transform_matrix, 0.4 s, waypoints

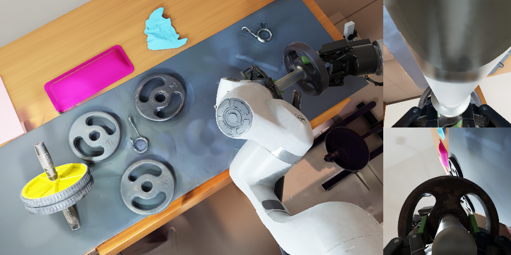R 563 -333 133, 45 87 -21, -44 1 -90, 64. L 563 -236 128, 17 -58 -80, 98 2 20, 28. Camera 390 119 1005, 22 -14 -97, -53 -85 0
right matrix: 0.782 -0.435 0.445 0.563 -0.492 0.006 0.871 -0.333 -0.382 -0.900 -0.209 0.133; gripper: 0.064
left matrix: 0.097 0.980 0.175 0.563 0.816 0.022 -0.577 -0.236 -0.569 0.199 -0.798 0.128; gripper: 0.028

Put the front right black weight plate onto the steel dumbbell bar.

right matrix: 0.791 -0.432 0.433 0.570 -0.465 0.036 0.885 -0.321 -0.397 -0.901 -0.172 0.101; gripper: 0.024
left matrix: 0.099 0.981 0.167 0.562 0.788 0.025 -0.615 -0.239 -0.607 0.193 -0.771 0.091; gripper: 0.000
